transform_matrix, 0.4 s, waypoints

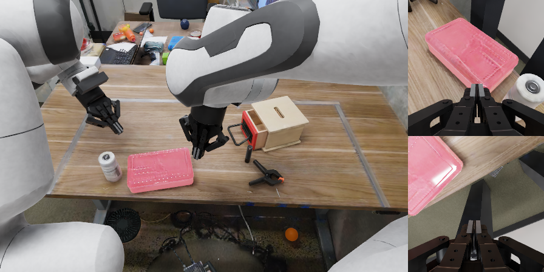R 301 31 234, -17 18 -97, -52 -85 -7, 1. L 468 300 134, -46 -60 -65, -83 55 8, 1. Camera -100 5 734, 67 2 -74, 3 -100 0
right matrix: 0.835 -0.522 -0.175 0.301 -0.493 -0.851 0.183 0.031 -0.244 -0.067 -0.968 0.234; gripper: 0.001
left matrix: -0.305 -0.834 -0.460 0.468 -0.581 0.546 -0.604 0.300 0.755 0.083 -0.650 0.134; gripper: 0.001

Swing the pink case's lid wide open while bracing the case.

right matrix: 0.922 -0.309 -0.233 0.299 -0.255 -0.938 0.235 0.101 -0.291 -0.157 -0.944 0.204; gripper: 0.000
left matrix: -0.314 -0.805 -0.503 0.484 -0.423 0.593 -0.685 0.300 0.850 -0.002 -0.527 0.098; gripper: 0.000
